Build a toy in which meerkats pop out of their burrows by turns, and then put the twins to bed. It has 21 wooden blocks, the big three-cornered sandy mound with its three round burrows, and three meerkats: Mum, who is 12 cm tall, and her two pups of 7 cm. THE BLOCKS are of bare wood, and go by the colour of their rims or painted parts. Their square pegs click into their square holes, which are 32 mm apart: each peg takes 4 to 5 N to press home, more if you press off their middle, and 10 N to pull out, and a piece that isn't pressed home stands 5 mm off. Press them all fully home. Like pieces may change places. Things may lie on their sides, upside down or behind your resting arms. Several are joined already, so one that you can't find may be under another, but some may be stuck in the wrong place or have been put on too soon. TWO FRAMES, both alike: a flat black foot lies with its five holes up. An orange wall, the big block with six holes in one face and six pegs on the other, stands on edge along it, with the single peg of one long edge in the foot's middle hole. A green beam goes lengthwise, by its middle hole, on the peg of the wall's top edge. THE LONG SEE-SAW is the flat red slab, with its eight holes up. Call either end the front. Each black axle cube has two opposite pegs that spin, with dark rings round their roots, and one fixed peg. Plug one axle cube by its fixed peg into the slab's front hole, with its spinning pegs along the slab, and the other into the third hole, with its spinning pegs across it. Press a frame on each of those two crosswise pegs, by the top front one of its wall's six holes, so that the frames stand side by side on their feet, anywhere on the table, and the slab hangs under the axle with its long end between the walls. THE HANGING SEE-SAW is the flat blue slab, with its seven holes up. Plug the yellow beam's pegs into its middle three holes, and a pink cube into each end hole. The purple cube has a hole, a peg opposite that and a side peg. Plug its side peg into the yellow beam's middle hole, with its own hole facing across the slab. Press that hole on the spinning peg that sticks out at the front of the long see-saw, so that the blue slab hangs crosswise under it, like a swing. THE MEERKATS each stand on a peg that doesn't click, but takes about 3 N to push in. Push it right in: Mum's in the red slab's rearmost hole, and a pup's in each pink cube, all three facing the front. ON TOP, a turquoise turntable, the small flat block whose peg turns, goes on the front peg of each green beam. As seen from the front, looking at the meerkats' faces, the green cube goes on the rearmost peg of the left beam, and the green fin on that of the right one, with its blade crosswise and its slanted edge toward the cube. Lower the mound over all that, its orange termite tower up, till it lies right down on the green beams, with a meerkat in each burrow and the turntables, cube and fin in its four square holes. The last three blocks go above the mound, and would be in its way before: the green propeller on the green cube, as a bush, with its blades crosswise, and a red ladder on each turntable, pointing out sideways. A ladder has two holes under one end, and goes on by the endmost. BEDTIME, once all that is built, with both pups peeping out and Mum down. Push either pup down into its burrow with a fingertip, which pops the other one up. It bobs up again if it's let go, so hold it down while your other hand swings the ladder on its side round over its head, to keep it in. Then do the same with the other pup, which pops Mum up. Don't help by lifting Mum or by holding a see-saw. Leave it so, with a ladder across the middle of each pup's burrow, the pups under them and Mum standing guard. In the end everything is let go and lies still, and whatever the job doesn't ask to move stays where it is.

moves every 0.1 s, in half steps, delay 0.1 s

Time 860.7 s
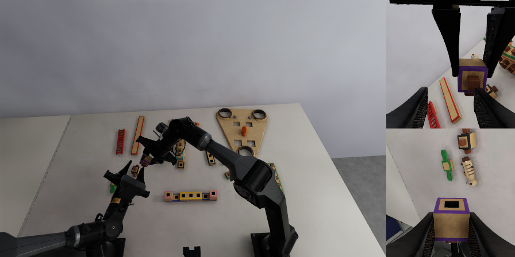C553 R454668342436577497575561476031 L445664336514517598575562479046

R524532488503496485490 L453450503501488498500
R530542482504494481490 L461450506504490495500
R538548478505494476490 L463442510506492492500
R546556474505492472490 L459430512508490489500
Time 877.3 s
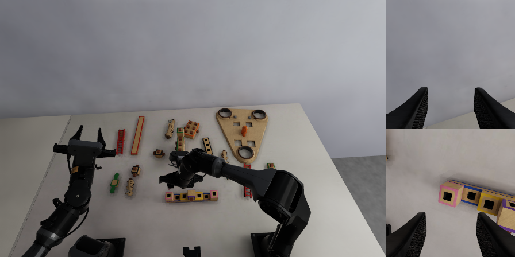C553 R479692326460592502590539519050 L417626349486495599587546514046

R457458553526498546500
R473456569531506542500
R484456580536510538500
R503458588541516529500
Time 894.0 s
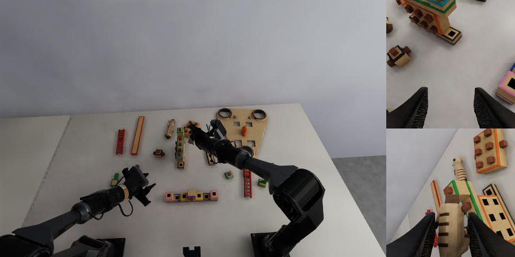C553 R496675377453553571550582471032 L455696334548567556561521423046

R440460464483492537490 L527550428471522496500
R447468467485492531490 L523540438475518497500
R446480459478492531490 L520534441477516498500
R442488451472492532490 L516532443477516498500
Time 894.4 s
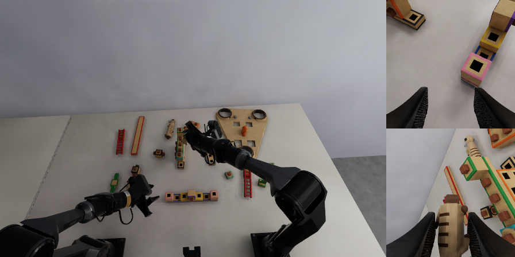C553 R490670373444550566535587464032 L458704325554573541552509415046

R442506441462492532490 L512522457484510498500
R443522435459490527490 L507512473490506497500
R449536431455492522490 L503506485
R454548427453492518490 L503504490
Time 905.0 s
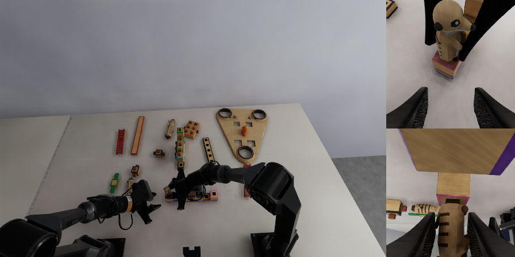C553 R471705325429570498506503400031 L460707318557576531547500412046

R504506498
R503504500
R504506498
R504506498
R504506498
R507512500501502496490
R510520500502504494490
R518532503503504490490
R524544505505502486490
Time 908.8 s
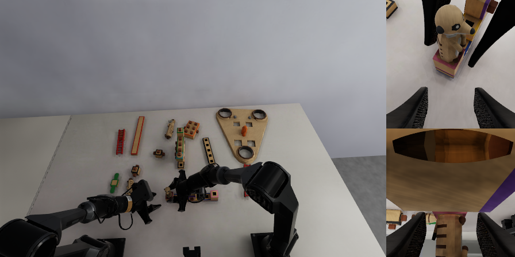C553 R472709325430572498503501400050 L460707318557576531547500412046

R495488504
R495488504
R495488504
R495488504
R495488504
R495488504
R495488504
R495488504
R495488504
R495488504
R500476503504500505500 L490498520505494504500
R503466502503500507500 L482496542508486506500
R516460502 L469494567510476510500
R526458499 L458492586512468514500
R523464495 L462494574509470511500
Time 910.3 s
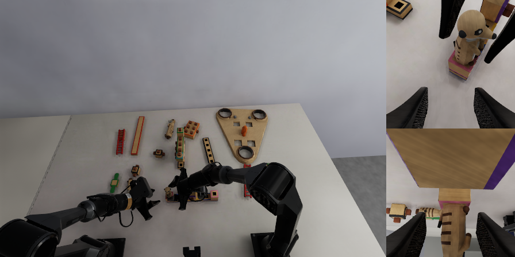C553 R474705326429571500502502400050 L458706324553576538554505416046

R522460496 L457496570508470513500
R523452499 L450496573507466515500
R520456500499498504500 L453496565505470513500
R519448504503498507500 L446496562502466514505
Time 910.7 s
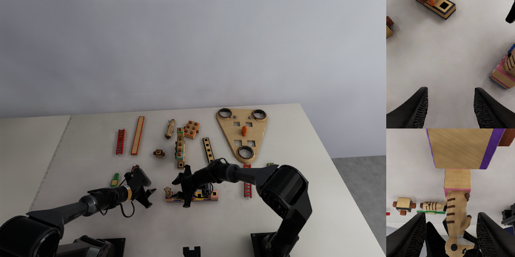C553 R478700327429571501502503400050 L452705334541576550566512426046

R517440510504500508500 L439496564502464514505
R514450508503500507500 L448498551501468513500
R516442512505500506500 L447500546499468512500
R519426521508500506500 L444500544498468513500
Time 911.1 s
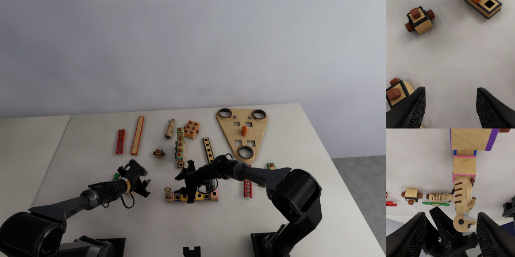C553 R481693329428569503501505400050 L444703343527577557577518439050

R518422523510502507500 L446500540496470512500
R524420525510504507500 L442500537495468514500
R530420524509504504500 L438500534493464513500
R528430520509504504500 L446500528493468510500
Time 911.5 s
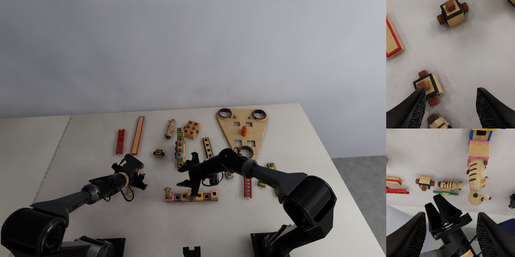C553 R485683334426567508498510401050 L436703349513579560584523451050

R527436517509504501500 L442502522489464509500
R527440514509504501500 L436504521484460508500
R519454508506502502500 L435506512479456509500
R508470503 L436508503477456508500
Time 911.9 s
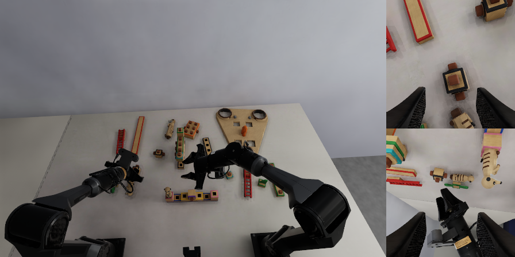C553 R490674337427567514495515401050 L427702352498582557592524468050

R501484498 L444508492472458505500
R500486497 L451510487470458501500
R500486497 L464510479467462498500
R500486497 L474512474465462494500
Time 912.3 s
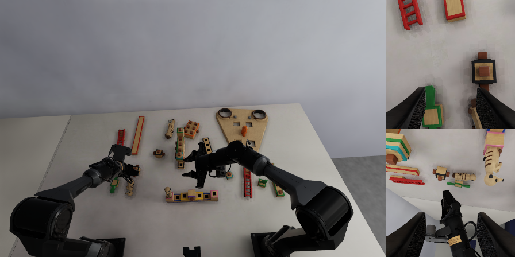C553 R490673338427566515495516401050 L419702352485589543596523487050

R500486497 L486510468463466490500
R500486497 L496510465462468488500
R500488497 L510506463460472484500
R500492500 L520504462461474479500
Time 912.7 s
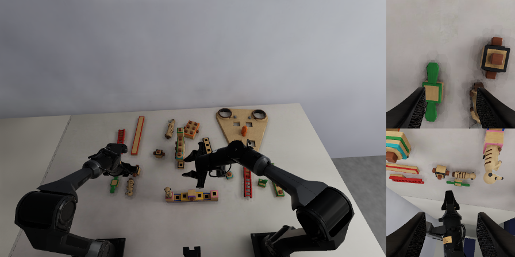C553 R490672337426566514495516401050 L417703348483596523599517503050

L527500465462480478500
L529498469466484478500
L526498474474490481500
L518508481482494487500
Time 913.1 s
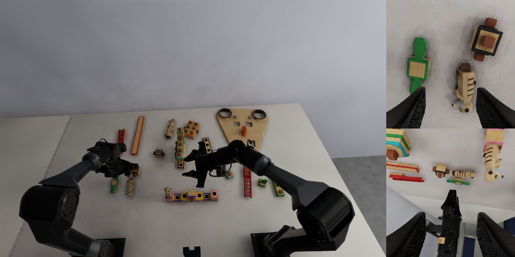C553 R490671337426566514495516401050 L421702344493600506599506513050

L513516489487498493500
L507520493491498496500
L506520495492500497500
L506522495494500495500
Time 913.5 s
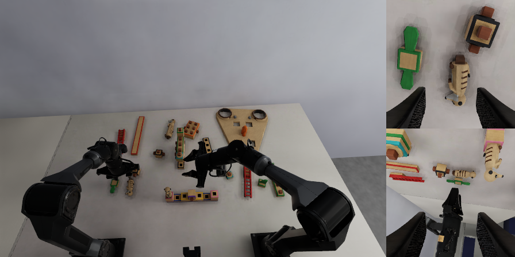C553 R490671337426566514495516401050 L422703342496600501599504515050

L506522492492500497500
L505518494494500498500
L504514495
L502510497
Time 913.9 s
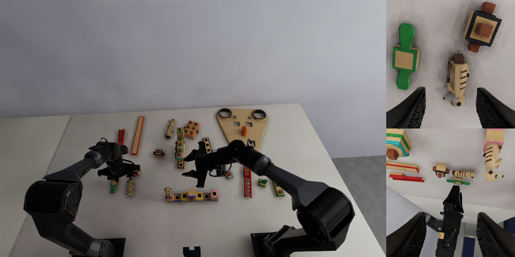C553 R490671337426566514495516401050 L423705341497600498599503515050

L502510497
L504508495
L504508495
L502508497
L502508497
L502508497
L502508497
L502508497
L502506497
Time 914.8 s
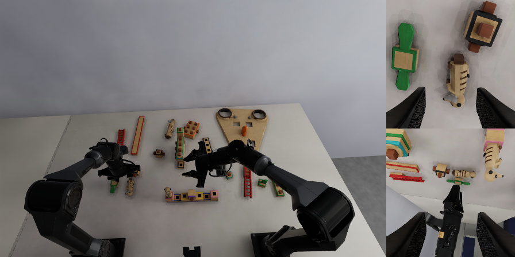C553 R490671337426566514495516401050 L423706341498600498599503516050

L501504498
hold
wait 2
L505500496500502497500
L508500496498502496500
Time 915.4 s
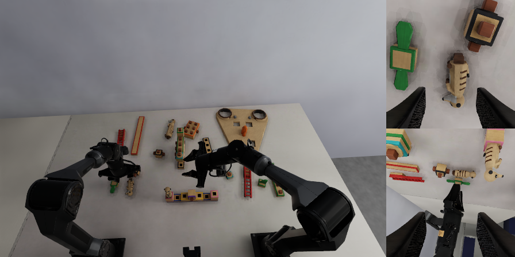C553 R490671337426566514495516401050 L423707341498600497599503516050

L512500494496502495500
L515500493496502495500
L512500494
L507498497
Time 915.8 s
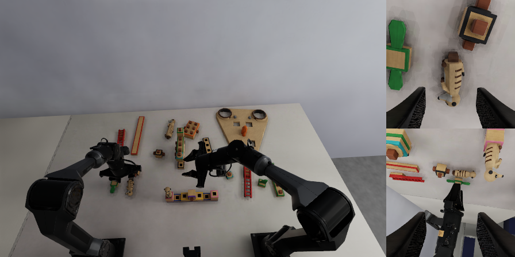C553 R490671337426566514495516401050 L424707341501600497599500515050

L504510498
L502520497
L504534495
L504542495
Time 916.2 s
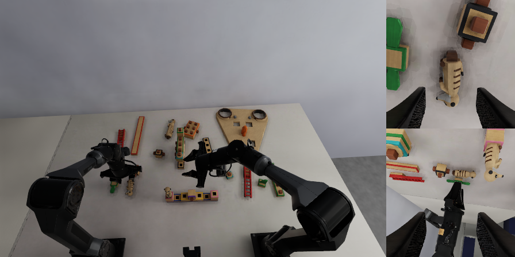C553 R490671337426566514495516401050 L425709340501600495599500515050

L502544497
L501540498
L503534500
L503522500
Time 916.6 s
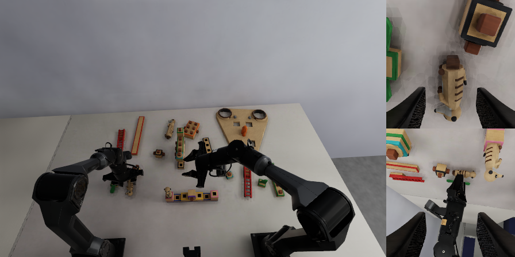C553 R490671337426566514495516401050 L425715340501600495599500515050

L503518500
L503516500
L502518497
L502516497
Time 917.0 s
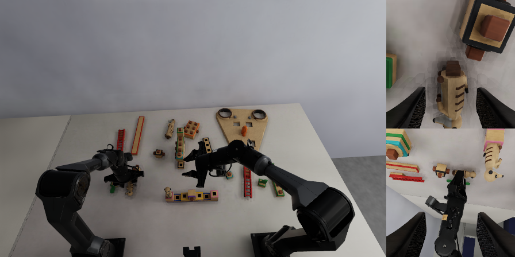C553 R490671337426566514495516401050 L425719340501600495599500515050

L502516497
L504516498
L504512498
L504506498
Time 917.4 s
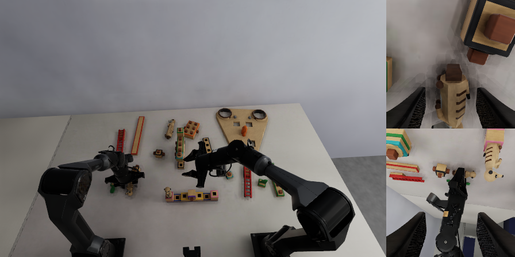C553 R490671337426566514495516401050 L425721340501600495599500515050

hold
hold
hold
L501500498499500502460
L501500498499500502460
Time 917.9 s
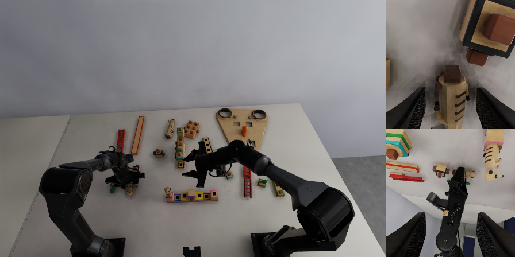C553 R490671337426566514495516401050 L425721340501600495599500515050

L501500498500500500465
L498500499500500500470
L498500499500500500470
L498500499499500502470
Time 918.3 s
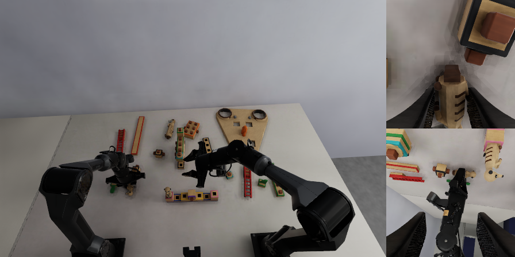C553 R490671337426566514495516401050 L425721340501600495599500514032

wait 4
L498490499
L498482499
L500460500
L503440502500502500490
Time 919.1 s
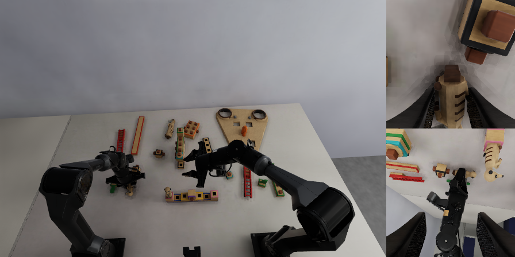C553 R490671337426566514495516401050 L425721339501600494599500515032

L523438509503518500490
L539450514503532500490
L552468513503542500490
L556478511503546500490
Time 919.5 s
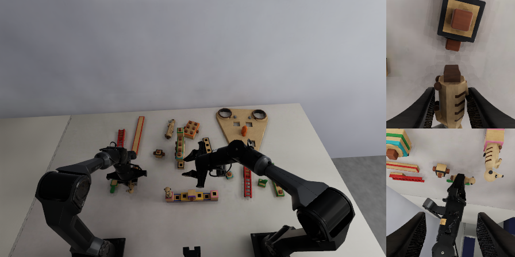C553 R490671337426566514495516401050 L430714340501600494600500505032

L556492508503546500490
L550504506502542501490
L534508505502530501490
L517516507502516501490
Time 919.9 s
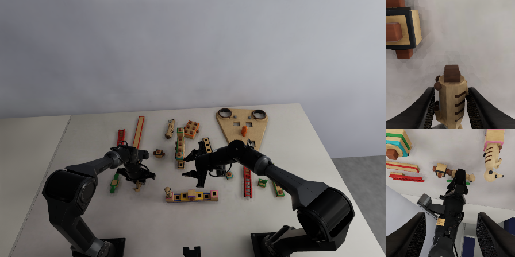C553 R490671337426566514495516401050 L439714340500600494598499482032

L506520509502508501490
L503520510
L500518510
L500516507
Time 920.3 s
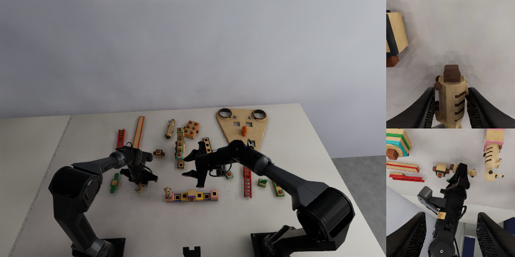C553 R490671337426566514495516401050 L440717340499600493597500478032

L501516506
L499512504
L499512502
L499514502
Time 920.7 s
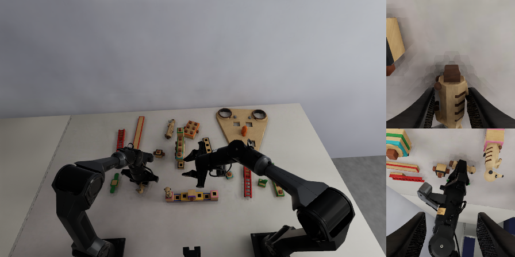C553 R490671337426566514495516401050 L440719341499600494597500478032

L499512502
L499508502
hold
hold
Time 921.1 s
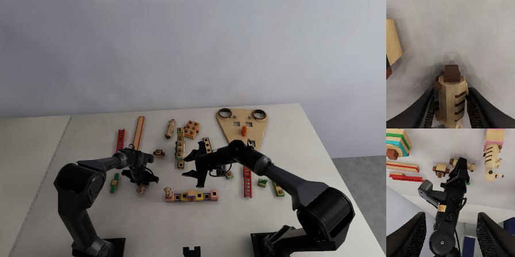C553 R490671337426566514495516401050 L440721341499600494597500478032

hold
L499500502503502500520
L497500500503502500520
L499498502503502500516
hold
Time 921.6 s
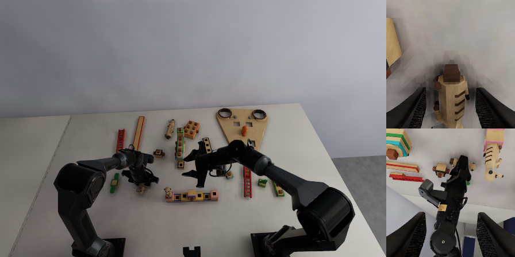C553 R490671337426566514495516401050 L440721341499600494597500477049

L500496503
L499496502
L499496502
L499484504
L499470504
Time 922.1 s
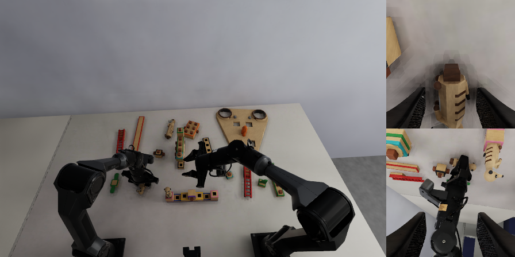C553 R490671337426566514495516401050 L440722341499600494597500477051

L500446507
L502426511
L509412539501498498484
L516404560501496498484
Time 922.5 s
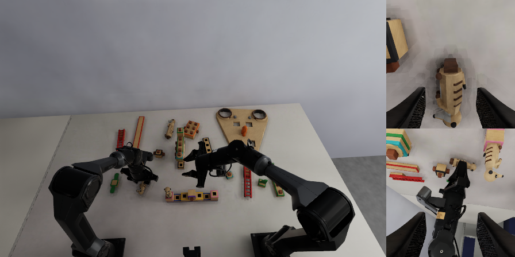C553 R490671337426566514495516401050 L441715342499600495597500476047

L511434553501496498489
L505470531
L499500512
L499510509
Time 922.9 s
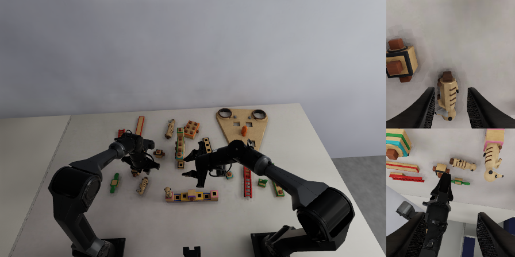C553 R490671337426566514495516401050 L443706350500600496597499476032

L499508512
L499504514
L499498512
L497494510
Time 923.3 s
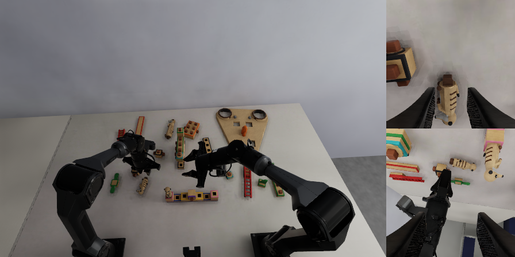C553 R490671337426566514495516401050 L443709350499600494597500476032

L499494509
L499494509
L499494509
L499494509
L499494509
L498494506
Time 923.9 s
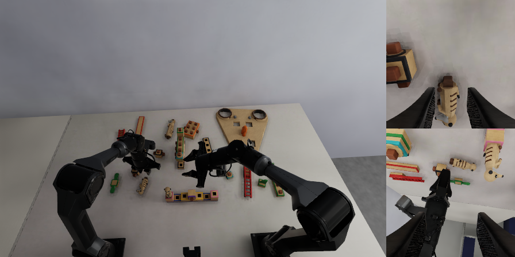C553 R490671337426566514495516401050 L443708351499600495597499477032

L499496502
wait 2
L498508499500498500500
L498516499
L497530498501496498500
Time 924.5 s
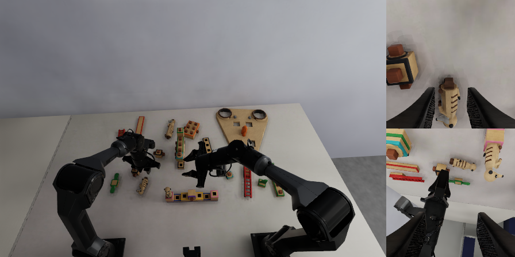C553 R490671337426566514495516401050 L443708352499600495597499477032

L495542494
L496534495
L499534494
L501532496
